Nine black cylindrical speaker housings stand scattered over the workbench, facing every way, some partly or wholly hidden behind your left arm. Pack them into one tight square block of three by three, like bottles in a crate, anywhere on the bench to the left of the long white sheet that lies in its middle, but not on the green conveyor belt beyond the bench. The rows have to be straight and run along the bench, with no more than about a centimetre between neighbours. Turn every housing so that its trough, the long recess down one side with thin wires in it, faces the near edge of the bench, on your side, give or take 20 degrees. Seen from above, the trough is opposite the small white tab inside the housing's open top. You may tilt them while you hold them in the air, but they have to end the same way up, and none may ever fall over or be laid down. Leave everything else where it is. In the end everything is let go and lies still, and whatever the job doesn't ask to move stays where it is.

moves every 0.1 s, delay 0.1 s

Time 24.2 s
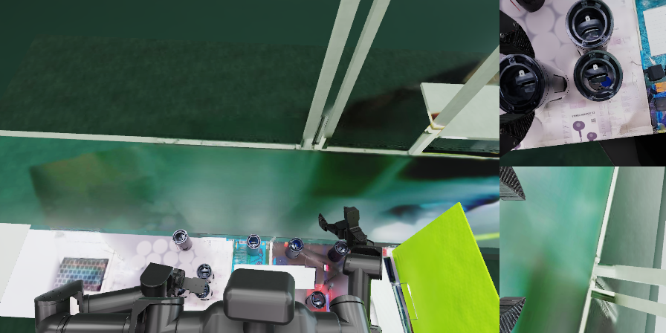C561 R586823374479558579596498527106e580783243 L427834296500600500481500402062e370726261

hold
L504502499
L507504499
L511511495
L512516495
L509519494
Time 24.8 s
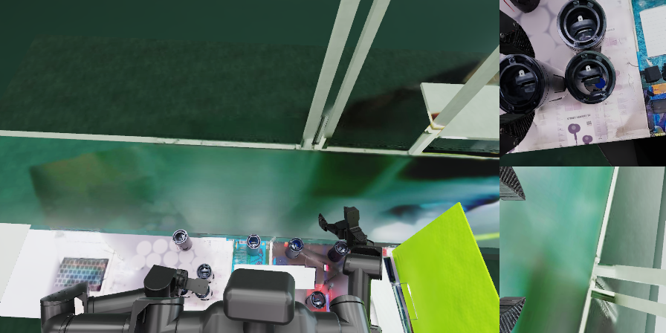C561 R586823374479558579596498527106e580783243 L430837296500600501481501402062e371731261

L504519497
L501514499
L500509500
L500504500
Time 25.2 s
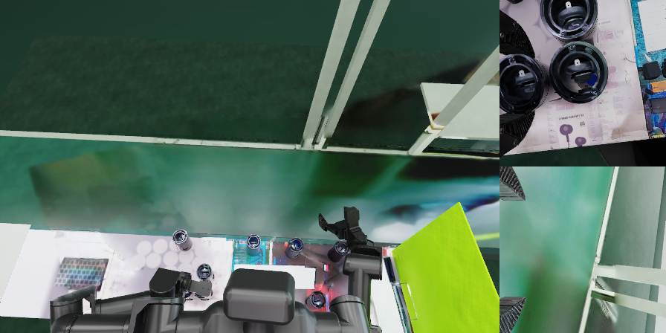C561 R586823374479558579596498527106e580783243 L432844295500600500481500402062e373738260

hold
hold
hold
L500500499500500500525
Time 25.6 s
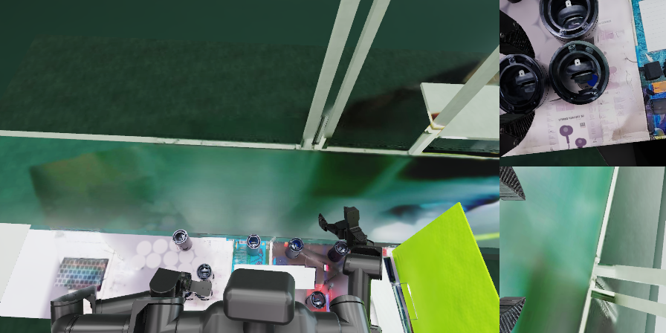C561 R586823374479558579596498527106e580783243 L432844295500600500481500402062e373738260

L500500499500500500525
L500500499500500500520
L500499500500500500509
L500494500
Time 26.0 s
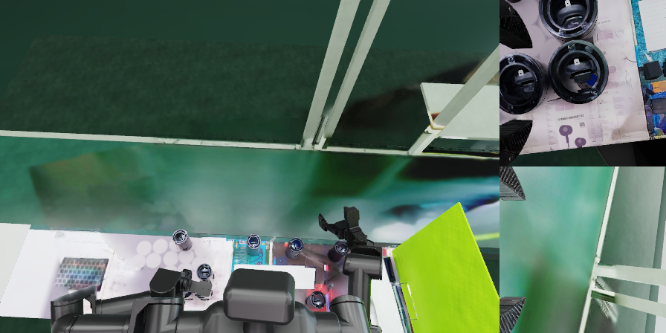C561 R586823374479558579596498527106e580783243 L432844295501600500481500402085e373738260

L499488500
L499477501
L500467502
L512464511500498498500
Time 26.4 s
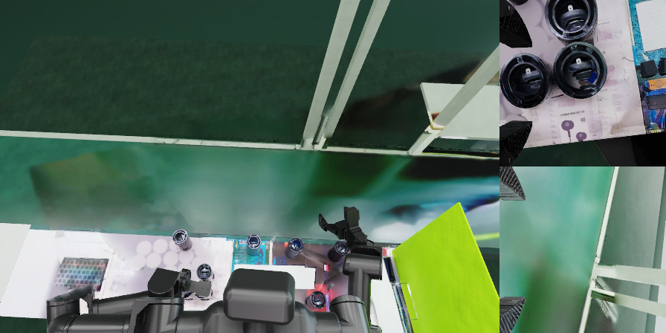C561 R586823374479558579596498527106e580783243 L432837294500600500481500402086e373735261

L523465519500496496500
L539477532501493492500
L550487541501490489500
L555494545501489488500
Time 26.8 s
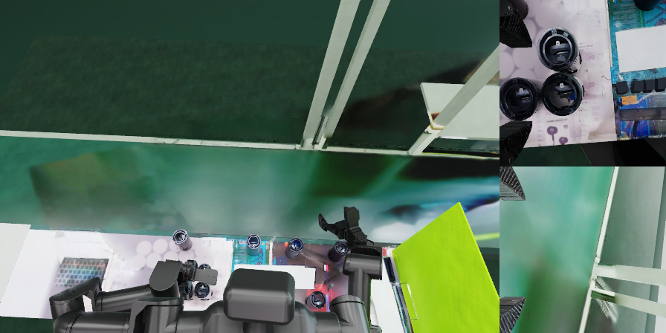C561 R586823374479558579596498527106e580783243 L444827301508600498489499401086e376741265

L555497546501490488500
L555499544501490488500
L555498545501489488500
L555498543501489488500
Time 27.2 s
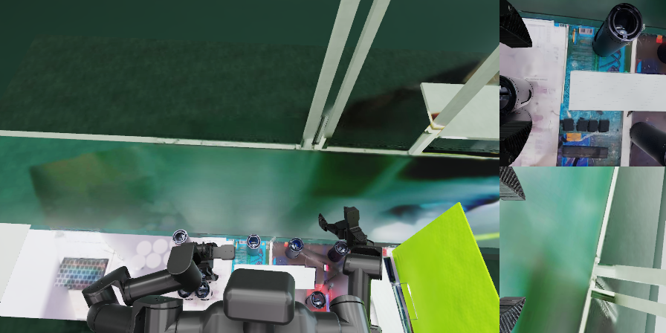C561 R586823374479558579596498527106e580783243 L467826318526597501504500400086e390760274

L555498544502489488500
L552501541502489489500
L549503538502490490500
L539508530502492492500e542523497
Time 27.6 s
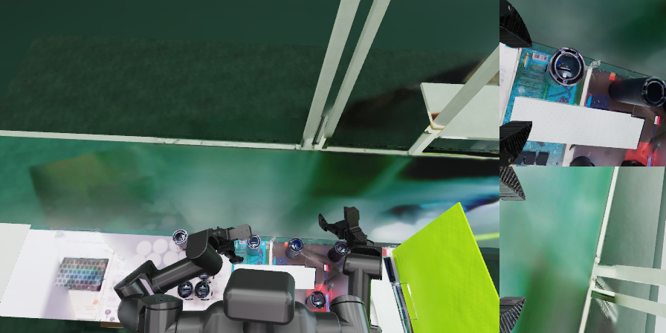C561 R586823374479558579596498527106e580783243 L490826335541591508519501402086e408773280

L531512523501493493500e537519492
L520512513499495496500
L511508509500497497500
L505504505
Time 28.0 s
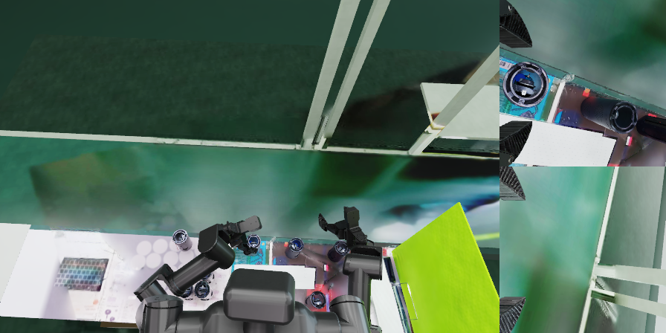C561 R586823374479558579596498527106e580783243 L502829344548587514527500404086e421780278

L500502501
hold
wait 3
L500505499500501500500
L500510497
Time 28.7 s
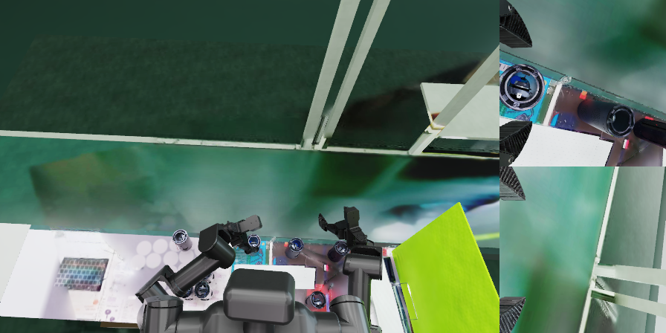C561 R586823374479558579596498527106e580783243 L503830344549586514528500404086e422781277

L499520497499501501500
L499526498
L499525498
L499523498
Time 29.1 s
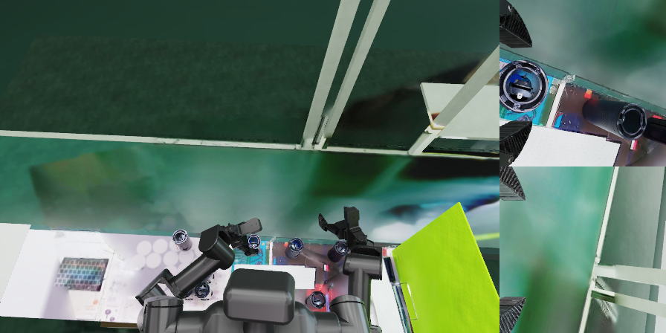C561 R586823374479558579596498527106e580783243 L503838344548587514526500404086e422781275

L500516499
L499511499
L500505500
hold
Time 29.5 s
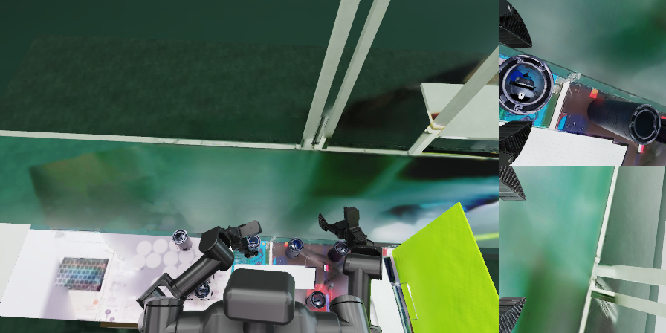C561 R586823374479558579596498527106e580783243 L503844344548587513526500404086e423782273

hold
hold
hold
L500500500500500500466
L500499500500500500466
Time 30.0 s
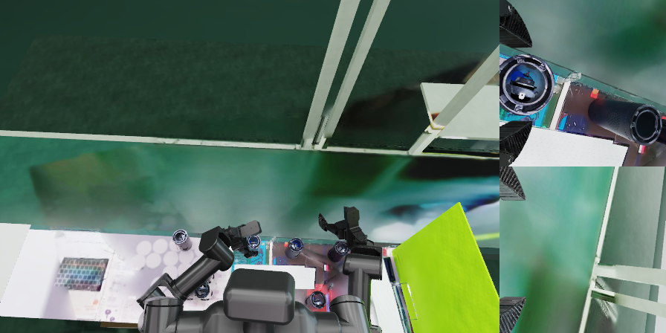C561 R586823374479558579596498527106e580783243 L503844344548587513526500404084e423782273

L500499500500500500472
L500499500500500500488
L500492500500501500491
L500486500500501500491
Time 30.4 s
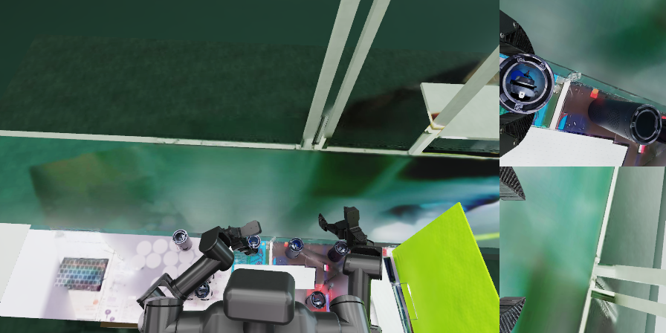C561 R586823374479558579596498527106e580783243 L503844343548587512526499404062e423782273

L498472498502508500491
L496462494502516500490
L490470489502530500490
L486481482502542499490
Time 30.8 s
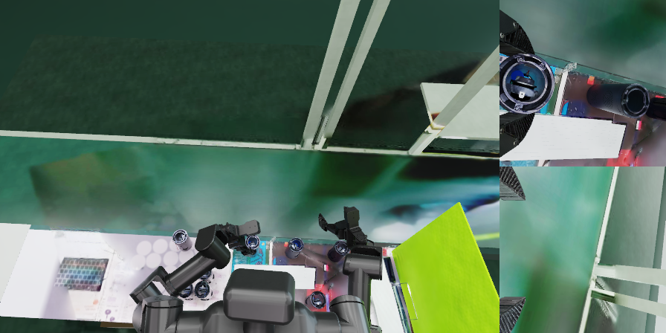C561 R586823374479558579596498527106e580783243 L502834339550587503508499400062e416778278

L479494480501545501490
L479498481501545501490
L481500481501545501490
L481500481501545501490
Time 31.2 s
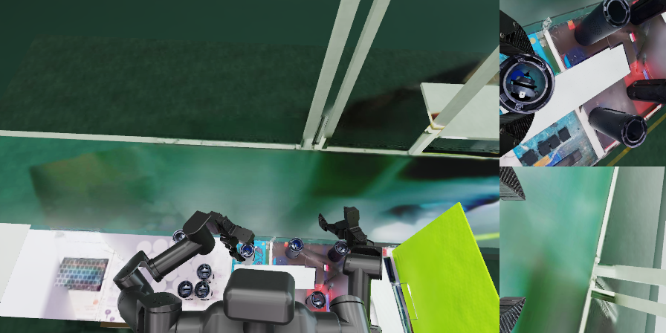C561 R586823374479558579596498527106e580783243 L495830329542586471443500418062e406768288

L482500480501545500490
L483500480501545500490
L483500479501545501490e519484533
L484500479501545500490e521482533
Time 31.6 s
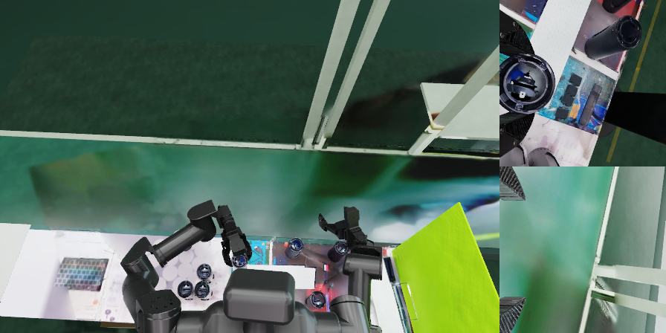C561 R586823374479558579596498527106e580783243 L487831318515586452404500472062e412763299

L481500480501546501490
L483500479500546501490
L485500477500546500490
L483500478501546500490
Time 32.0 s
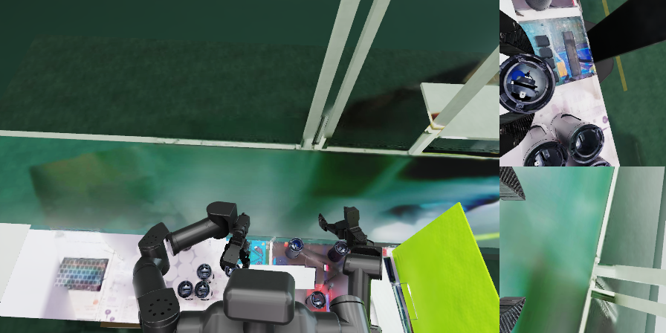C561 R586823374479558579596498527106e580783243 L480830308481586453408501539062e422758310

L481501479501545501490e526477525
L483501479501544501490e528481520
L485505484501537501490
L488508486501529501490
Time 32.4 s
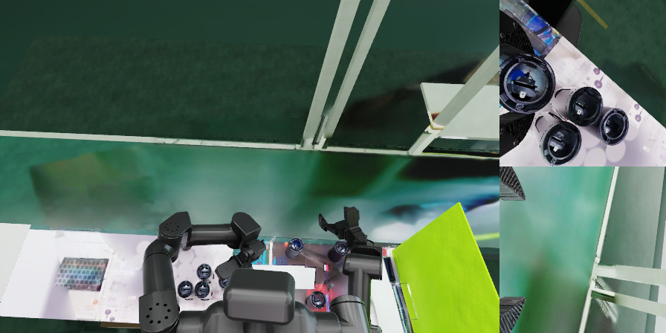C561 R586823374479558579596498527106e580783243 L474831299458587474449501586062e432752318

L492507491501519501490
L495505494500511500490e513490508
L497502499500505500490e508489508
L498499504
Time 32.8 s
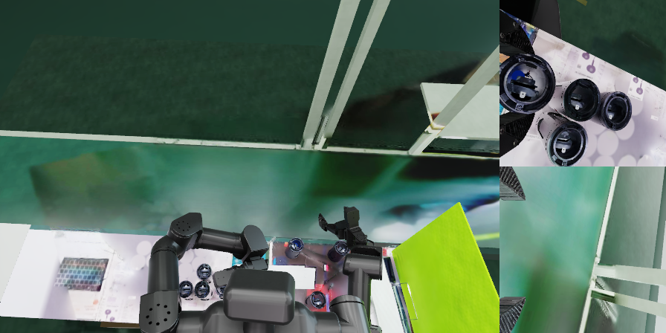C561 R586823374479558579596498527106e580783243 L471834295453587485471501596062e438751319

L499500502
hold
hold
hold
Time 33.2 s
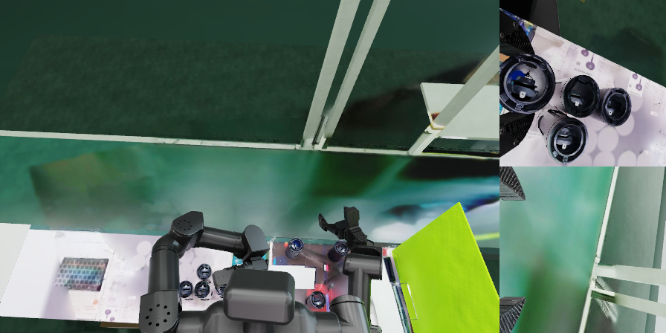C561 R586823374479558579596498527106e580783243 L471834296452587486472500596062e439750320

L497502499
L493504497
L490511494
L489517493e499498501
L492518494e505496503
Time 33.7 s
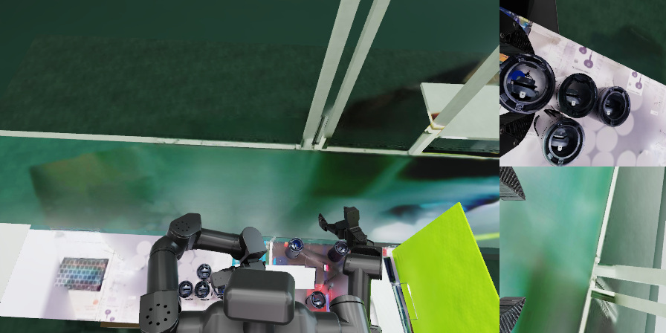C561 R586823374479558579596498527106e580783243 L468838294452587486472500596062e437751319

L495516502
L498513501
L500509497
L501504498e504498502
